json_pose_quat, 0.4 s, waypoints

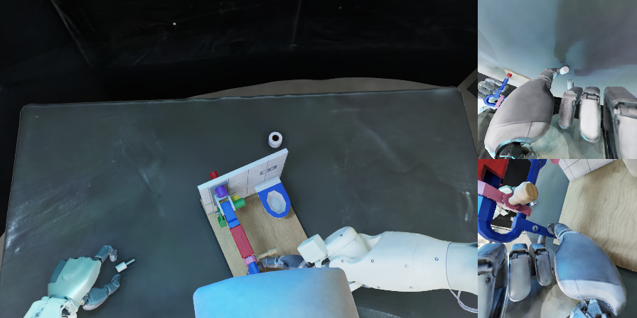R 247 18 71, 41 88 -24, 90 -43 -3, 13, tips -38 -85 194, -36 -104 194, -20 -77 98, -1 -80 91, 17 -86 81. L 282 332 32, 17 -31 -93, 97 22 10, 30, tips -47 78 196, -45 116 196, -20 75 101, 1 78 94, 18 84 83. Camera 176 51 1037, 33 -2 -94, -6 -100 0
{"right": {"position": [0.247, 0.018, 0.071], "rotation": [0.337, -0.671, -0.413, -0.514], "gripper": 0.013, "thumb": [-0.038, -0.085, 0.194], "index": [-0.036, -0.104, 0.194], "middle": [-0.020, -0.077, 0.098], "ring": [-0.001, -0.080, 0.091], "little": [0.017, -0.086, 0.081]}, "left": {"position": [0.282, 0.332, 0.032], "rotation": [0.167, 0.621, 0.763, -0.069], "gripper": 0.030, "thumb": [-0.047, 0.078, 0.196], "index": [-0.045, 0.116, 0.196], "middle": [-0.020, 0.075, 0.101], "ring": [0.001, 0.078, 0.094], "little": [0.018, 0.084, 0.083]}}

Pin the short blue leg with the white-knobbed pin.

{"right": {"gripper": 0.000, "thumb": [-0.039, -0.085, 0.195]}, "left": {"position": [0.285, 0.325, 0.010], "rotation": [0.175, 0.607, 0.772, -0.066], "gripper": 0.033, "thumb": [-0.046, 0.079, 0.196], "ring": [0.000, 0.078, 0.094]}}
